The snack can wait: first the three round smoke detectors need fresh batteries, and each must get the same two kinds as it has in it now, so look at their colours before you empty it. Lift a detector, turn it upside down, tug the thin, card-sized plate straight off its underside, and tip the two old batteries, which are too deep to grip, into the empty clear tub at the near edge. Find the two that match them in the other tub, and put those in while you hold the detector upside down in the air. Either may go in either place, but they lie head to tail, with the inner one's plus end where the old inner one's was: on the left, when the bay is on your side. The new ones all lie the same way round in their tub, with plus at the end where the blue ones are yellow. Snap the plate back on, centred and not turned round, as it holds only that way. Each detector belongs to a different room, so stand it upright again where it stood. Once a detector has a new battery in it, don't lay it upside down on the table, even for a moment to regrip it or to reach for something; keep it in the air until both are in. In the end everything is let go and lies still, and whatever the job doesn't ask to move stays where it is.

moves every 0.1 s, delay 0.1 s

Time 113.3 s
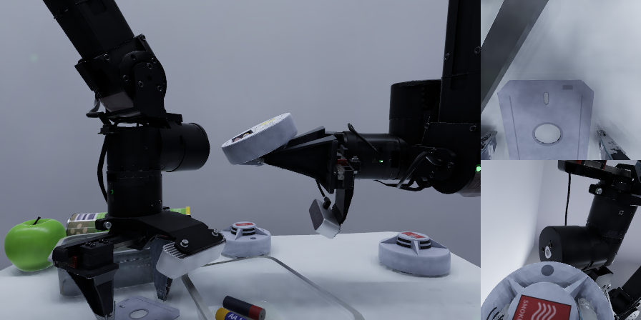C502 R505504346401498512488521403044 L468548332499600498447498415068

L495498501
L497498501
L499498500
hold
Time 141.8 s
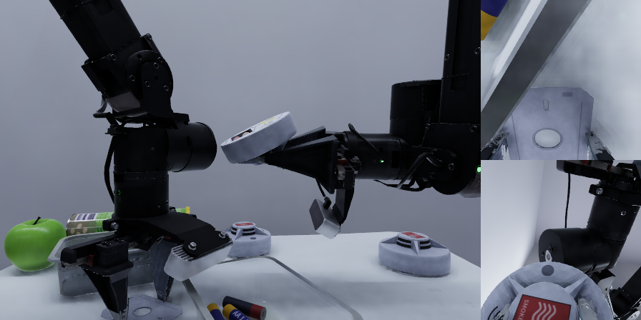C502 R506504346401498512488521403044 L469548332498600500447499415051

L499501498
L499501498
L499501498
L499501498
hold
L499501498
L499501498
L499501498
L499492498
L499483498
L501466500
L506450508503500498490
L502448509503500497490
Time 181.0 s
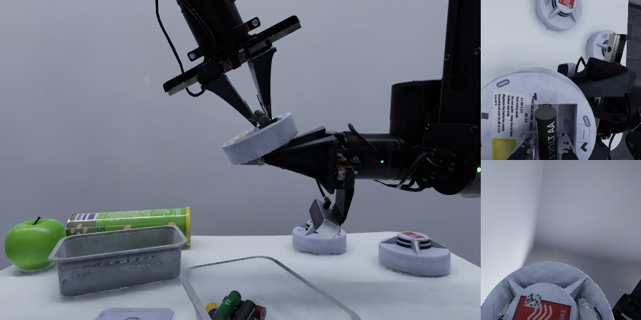C502 R506504346401498512488521403044 L506494345543585530590456495013

L500504497491505501490
L500504497493504501490
L500504496496502501490
L501503496498502500514
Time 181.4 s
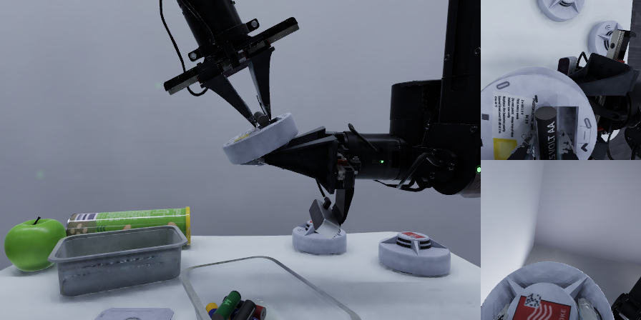C502 R506504346401498512488521403044 L506494345544587522590456497013

L501502497499502500507
L501502497
L501502497
L501502498
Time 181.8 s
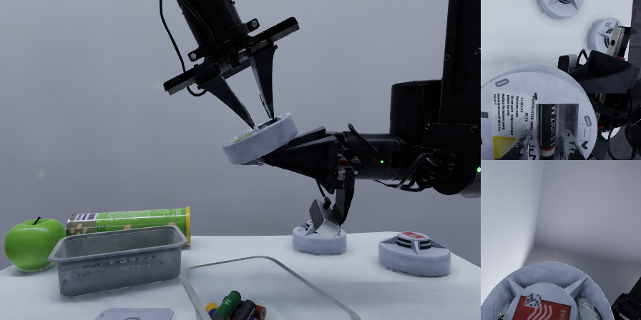C502 R506504346401498512488521403044 L506494344544587521590456496020

L500502498
L500502499
hold
hold
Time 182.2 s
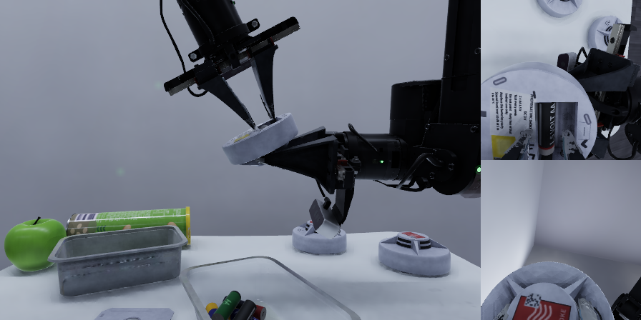C502 R506504346401498512488521403044 L506495344544587521590456495020

hold
hold
L496493499
L492487498
L478481500
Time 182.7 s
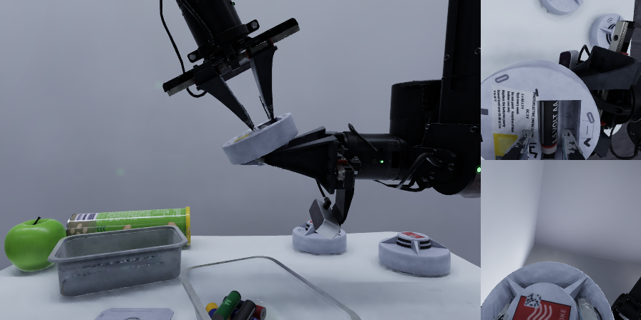C502 R506504346401498512488521403044 L506495344543588520590457495020

L466477504
L453486510502502502500
L448497512503506505500
L456516516508518514500
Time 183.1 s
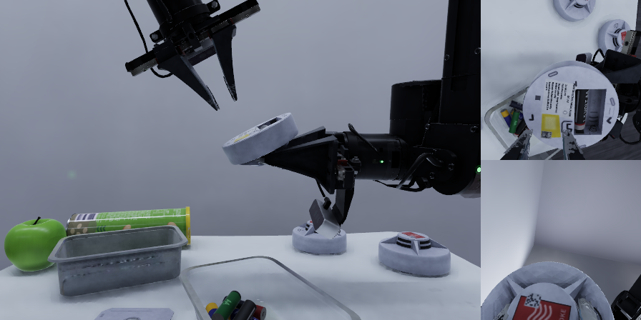C502 R506504346401498512488521403044 L495488345544588520590457495020

L468529521512528521500
L473539522513536526500
L471540524512539529500
L469537523510540529500
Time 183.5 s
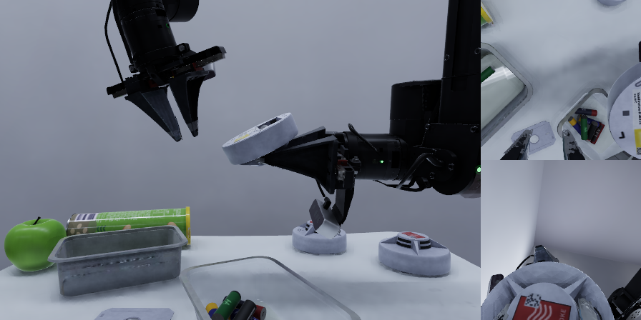C502 R506504346401498512488521403044 L479501353526595518589483458020

L468537521507541528500
L468536518503542527500
L468534517500542527500
L474536512499532521500
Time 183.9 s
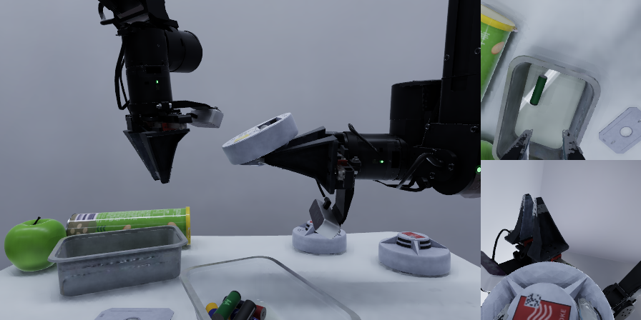C502 R506504346401498512488521403044 L469514360505598517561510422020

L481539508499523514500
L490534505500512507500
L496528504501505503500
L499514504
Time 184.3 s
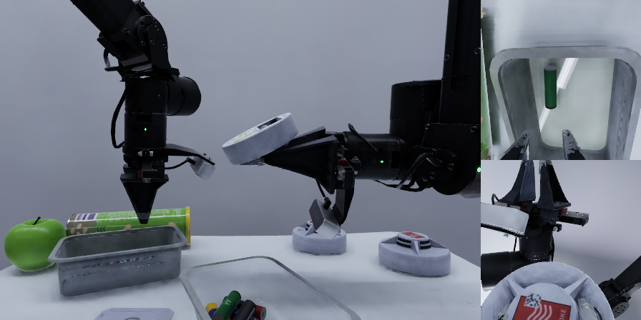C502 R506504346401498512488521403044 L461530362491599514530516406020

L499505503
L498499502
L497499501
L497499501
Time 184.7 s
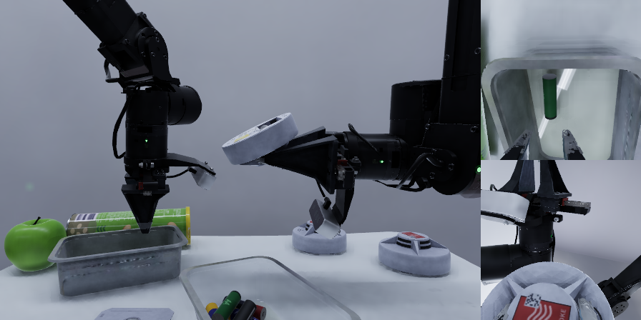C502 R506504346401498512488521403044 L461533363492599515529517406020

L498499501
L498499501
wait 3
L499506502
L499514503
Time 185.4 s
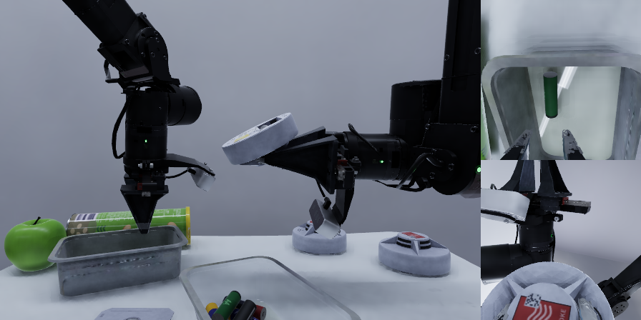C502 R506504346401498512488521403044 L461533363491598515529517406020

L498521504
L498524503
L499520504
L499516504
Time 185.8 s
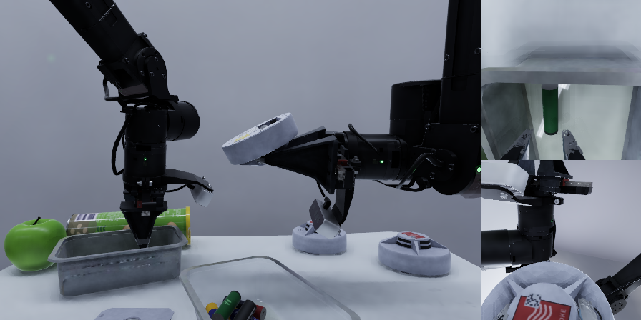C502 R506504346401498512488521403044 L460539364491598515529518406020

L500510502
L500510501
L500510501
L499511500
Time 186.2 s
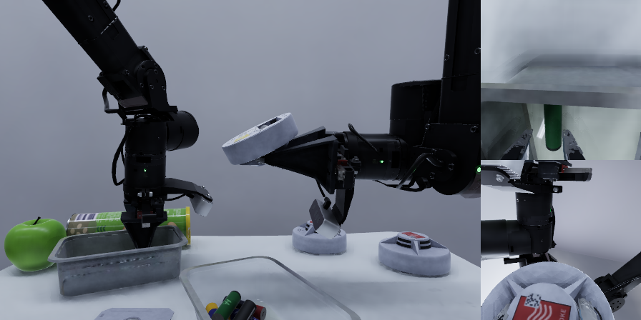C502 R506504346401498512488521403044 L460543365491598516529518406020

L500510500
L500509501
L500510501
L500507500
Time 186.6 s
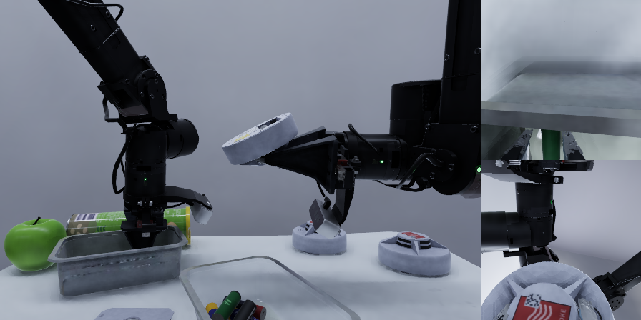C502 R506504346401498512488521403044 L460546366491598516529518406020

L500504500
L500502499
L500502499
L500502499
L500502499
L500502499500501500479
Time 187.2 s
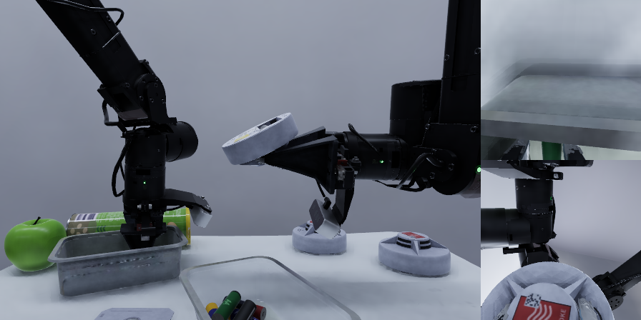C502 R506504346401498512488521403044 L459547366491598516529518406020

L500502499500501500479
L500501500500500500487
L500501500500500500487
L500501500500500500487
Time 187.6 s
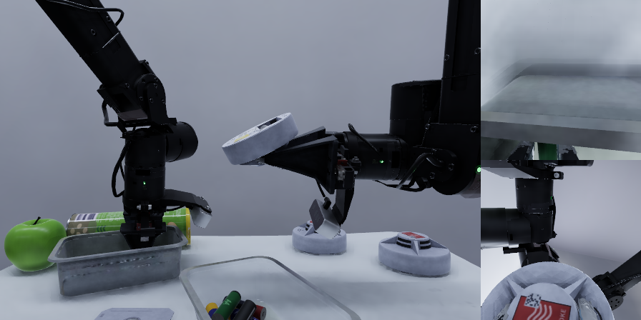C502 R506504346401498512488521403044 L459547366491598516529518406013

hold
L501490499
L501479498
L500461496
L501448498
L491451498501501500490
L480461496500503500490
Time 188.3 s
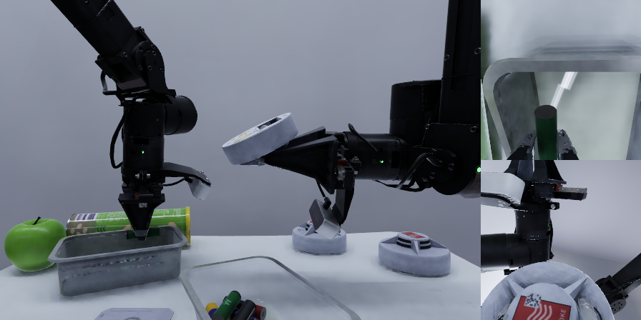C502 R506504346401498512488521403044 L459536365491598516528518406013

L490465495501516500490
L505464495502529498490
L526461492504541497490
L535460490506547497490
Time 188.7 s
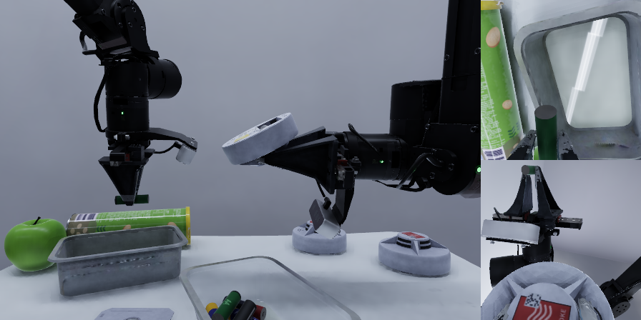C502 R506504346401498512488521403044 L456523365494598519513520403013

L538459487508550498490
L537459486510550499490
L534458484512549500490
L534458482513548500490
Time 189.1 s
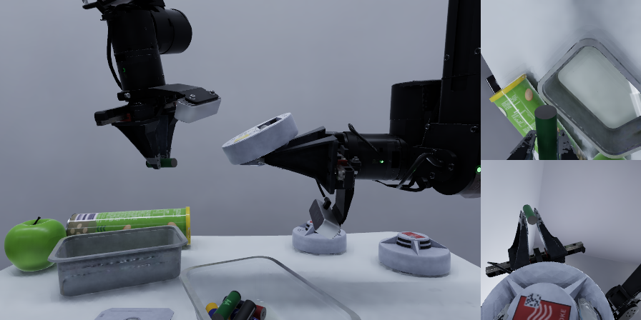C502 R506504346401498512488521403044 L470507361513595527450530419013

L533458480515548500490
L532457478516548500490
L531458477517545500490
L531460476517542500490
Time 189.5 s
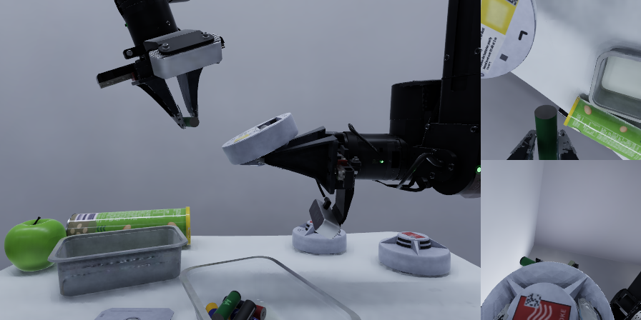C502 R506504346401498512488521403044 L481493354531590530414540467013

L538475480512529499490
L544488484507517499490
L545501489503508499490
L542507494502502499490
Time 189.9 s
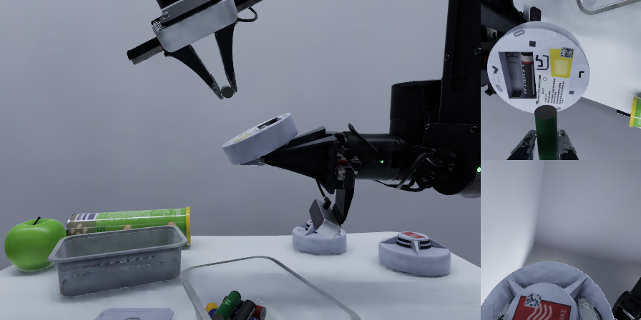C502 R506504346401498512488521403044 L494485348541586530409542502013

L527507499
L517506502
L507500503
L503498502
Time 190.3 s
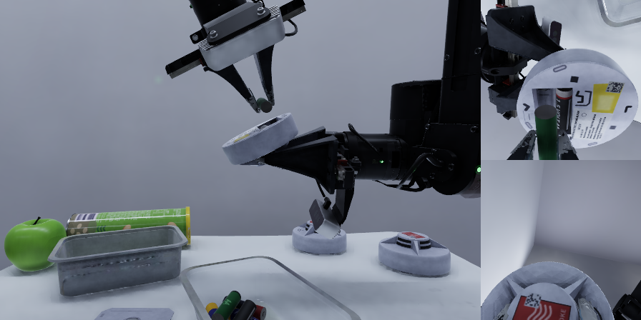C502 R506504346401498512488521403044 L506490346541586530409542505013

L502495501
L502496500
L502496500
L501496500
L501496500
L501496500
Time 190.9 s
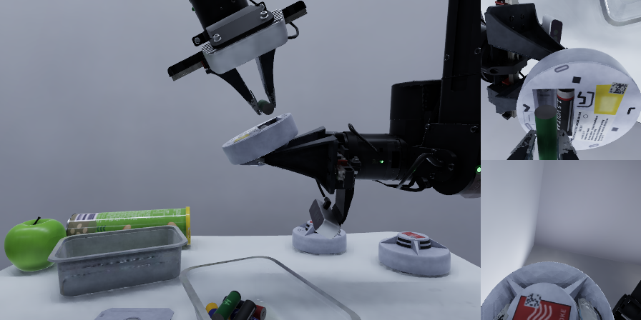C502 R506504346401498512488521403044 L506490346542586530409542505013

L501497500
hold
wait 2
L502503501
L504506502501500499490
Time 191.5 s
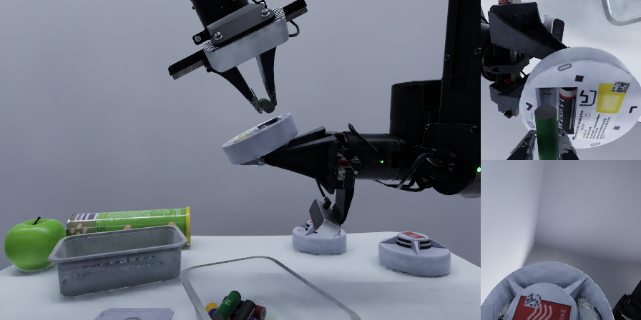C502 R506504346401498512488521403044 L507490346542586530410543505013

L503507502
L502509501
L503510501
L502510498
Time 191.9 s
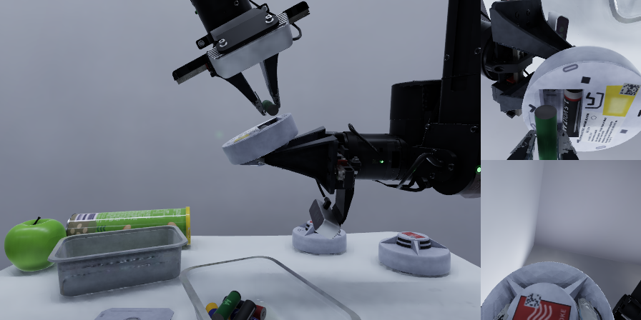C502 R506504346401498512488521403044 L508491347544584532410544505013

L501508495
L500506495497501501490
L500504496496502501490
L500504497493503501490
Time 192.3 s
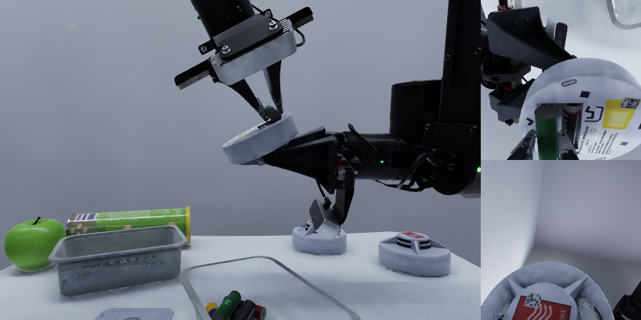C502 R506504346401498512488521403044 L508493346543585531410544505013

L500506497491505501490
L499507497493504501490
L499506497496503501490
L500505497497502501514
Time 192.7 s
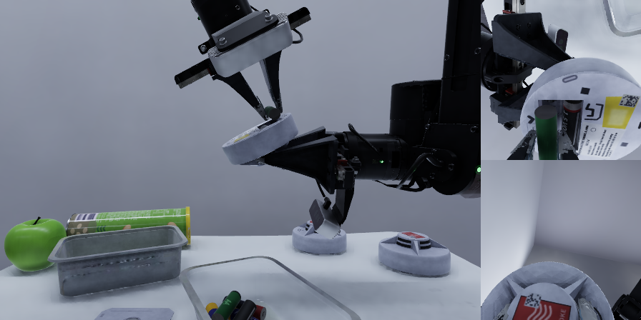C502 R506504346401498512488521403044 L508492346544587524410544504013

L501504497498502501506
L500505497
L500505497
L500504497
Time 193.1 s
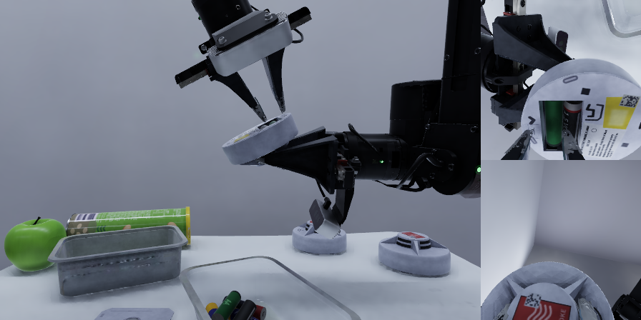C502 R506504346401498512488521403044 L508492346544587523410544505019

L500504498
L500502499
hold
hold
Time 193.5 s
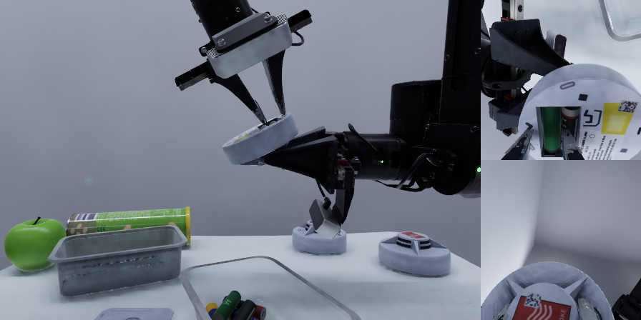C502 R506504346401498512488521403044 L508493345543587521410543505019

hold
L496494499
L492487498
L475480500500499500540
L461475504501499499540
L453484507498495499535
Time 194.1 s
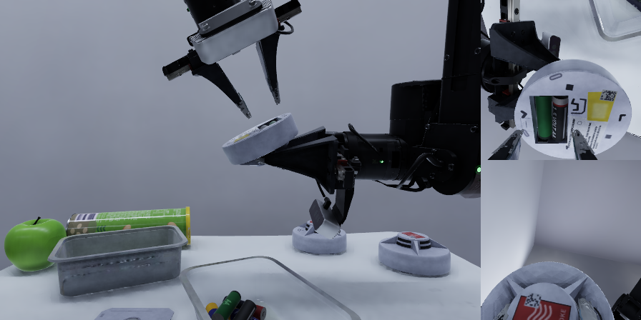C502 R506504346401498512488521403044 L503489345543588521410543505042

L453494506495491499516
L469504501488479497506
L485509497482467495500
L494513495478459494500
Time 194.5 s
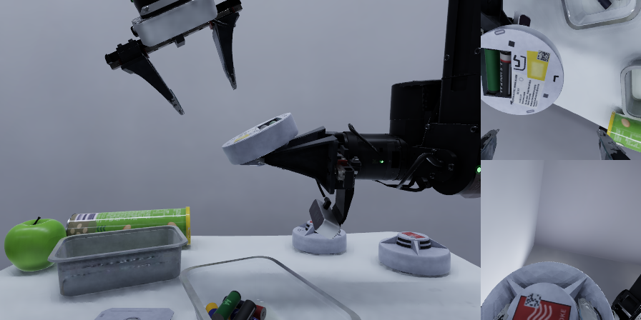C502 R506504346401498512488521403044 L488487347541589521411544490067

L494514495477455494500
L493516495478454495500
L493517496479453496500
L493516497480453497500
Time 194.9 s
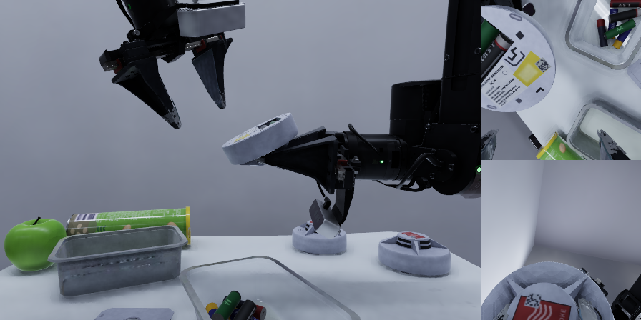C502 R506504346401498512488521403044 L485494343536592516439536430068

L494515497481452497500
L493515496481452497500
L493515496482452497500
L492515497483451498500
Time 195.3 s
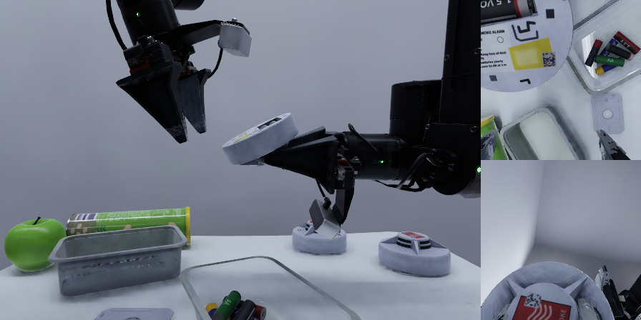C502 R506504346401498512488521403044 L483500340531594512491515402068

L493515497484451499500
L493514497485451499500
L493514496485450499500
L492514496486450500500
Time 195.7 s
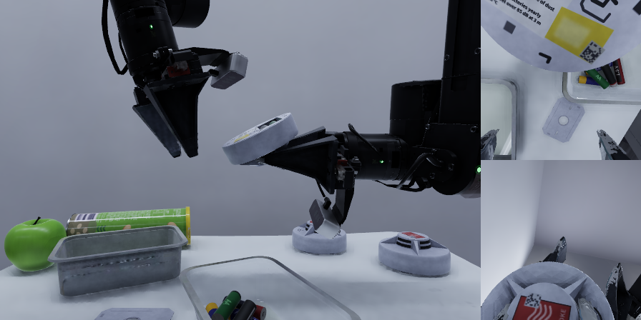C502 R506504346401498512488521403044 L481505337525596508549495413068

L492514496487450501500
L492514496488450501500
L491514496489449502500
L491513497490449502500
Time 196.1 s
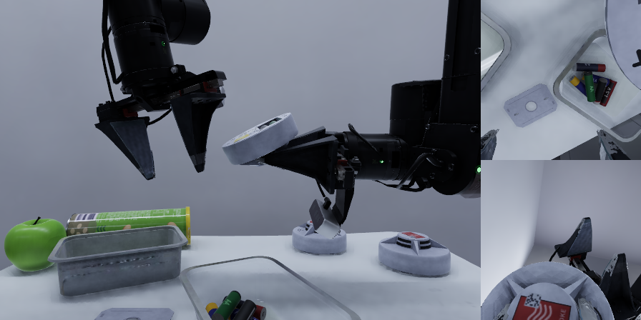C502 R506504346401498512488521403044 L479510334519598505590485459068

L491513497491449502500
L491513496492449503500
L491513496492449504500
L490513496493449504500
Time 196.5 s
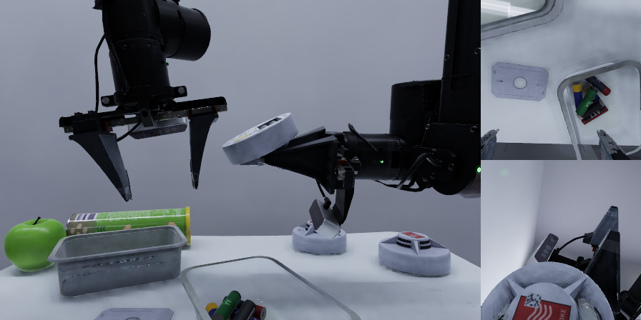C502 R506504346401498512488521403044 L477515332514599503597486521068

L488513496493449504500
L488513495494447505500
L488513495495445506500
L487513495496446507500
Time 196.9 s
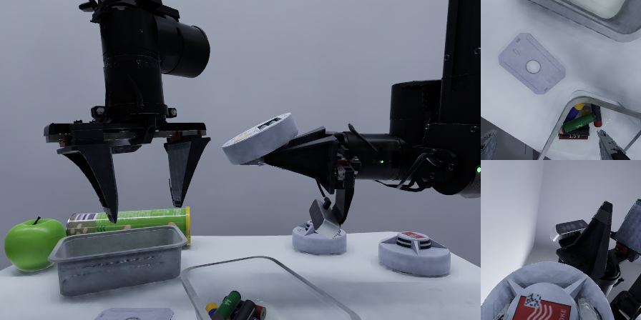C502 R506504346401498512488521403044 L475520330509600500571494570068

L487513496497448507500
L489521497499460506500
L492529498500471504500
L495531501501485503500
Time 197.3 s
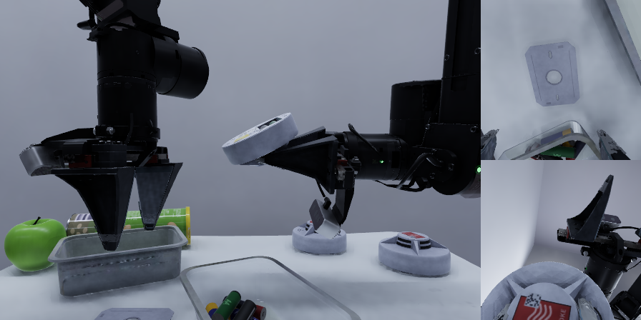C502 R506504346401498512488521403044 L471527327501600498514502599068

L497528504502493502500
L497516504502497502500
L497505504
L496500503
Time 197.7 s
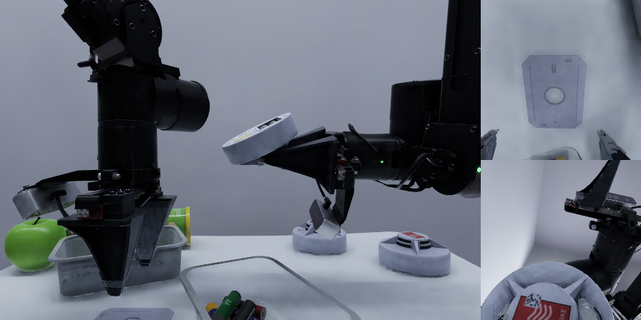C502 R506504346401498512488521403044 L471536327501600498505502600068

L496500503
L496500503
L496500503
L496500501
L498500500
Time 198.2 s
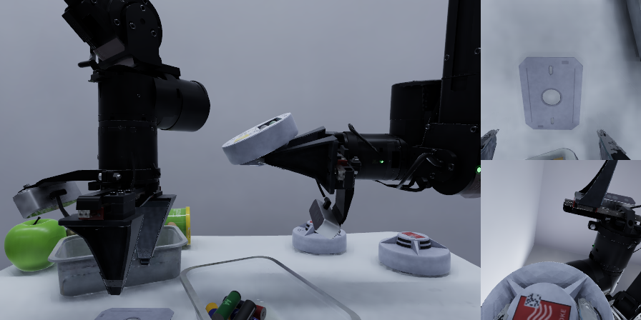C502 R506504346401498512488521403044 L470536328500600499505501600068

hold
hold
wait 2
L499506500
L499512500
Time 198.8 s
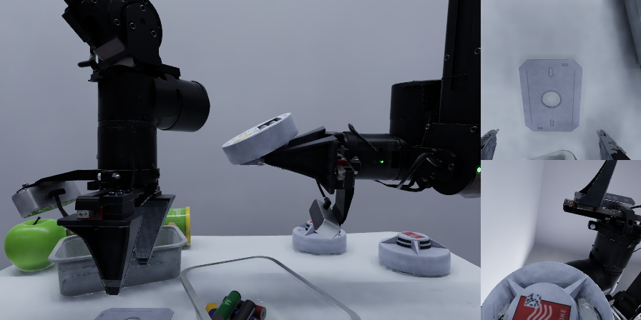C502 R506504346401498512488521403044 L470536328499600499504501600068

L500518500
L501518501
L501516501
L501513502
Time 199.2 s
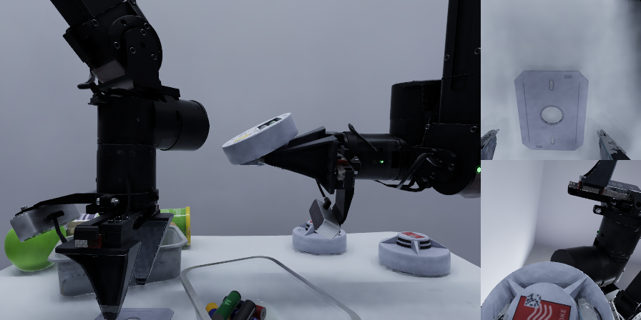C502 R506504346401498512488521403044 L469541328498600499504501600068

L501509501
L501507501
L501507501
L501508500
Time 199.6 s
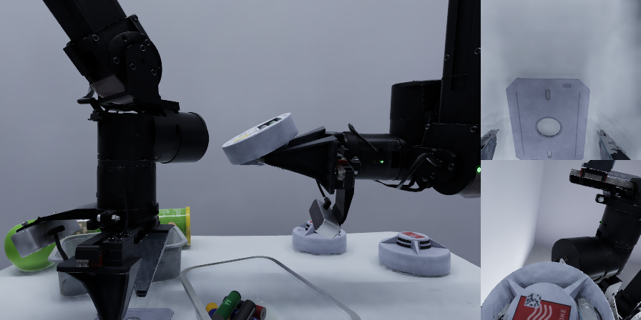C502 R506504346401498512488521403044 L470546328499600499503501600068

L500507500
L500506500
L501506501
L501504501
